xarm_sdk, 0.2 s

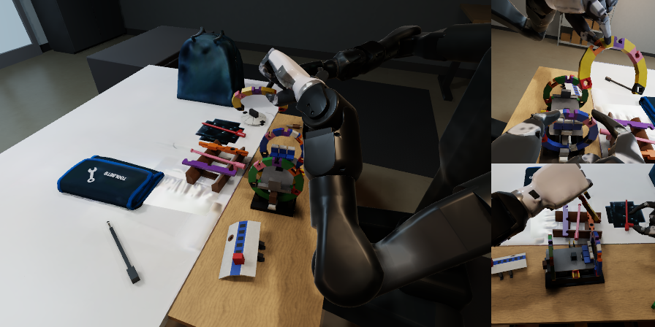R 440 -114 235, 0 97 -25, 99 4 16, 35, tips 9 89 177, 9 144 190, -6 89 119, -24 94 123, -44 99 121. L 488 21 280, 73 -25 -63, 19 -81 55, 10, tips -13 107 174, -12 143 177, 3 103 116, 23 104 115, 41 111 118. Camera 312 608 570, 28 -72 -63, -93 -36 0
right.set_servo_cartesian([440.1, -114.1, 234.5, 147.3, -72.8, 123.9])
right.set_gripper_position(358)
right.move_thumb(8.9, 89.0, 176.8)
right.move_index(9.0, 143.8, 189.8)
right.move_middle(-5.8, 89.1, 118.7)
right.move_ring(-24.1, 94.1, 123.4)
right.move_little(-43.8, 98.6, 121.4)
left.set_servo_cartesian([487.8, 21.2, 280.5, 139.0, -33.2, 38.9])
left.set_gripper_position(92)
left.move_thumb(-13.1, 107.1, 174.2)
left.move_index(-12.1, 142.6, 176.7)
left.move_middle(3.4, 103.4, 116.2)
left.move_ring(22.6, 103.8, 115.3)
left.move_little(40.6, 111.5, 117.8)

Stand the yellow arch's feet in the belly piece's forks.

right.set_servo_cartesian([420.5, -148.6, 219.9, 140.8, -65.0, 124.5])
right.set_gripper_position(411)
right.move_thumb(9.0, 89.6, 176.6)
right.move_index(9.0, 143.6, 189.8)
right.move_ring(-24.1, 94.1, 123.3)
left.set_servo_cartesian([477.7, 22.9, 270.9, 143.6, -35.9, 35.3])
left.set_gripper_position(0)
left.move_thumb(-13.1, 106.9, 174.3)
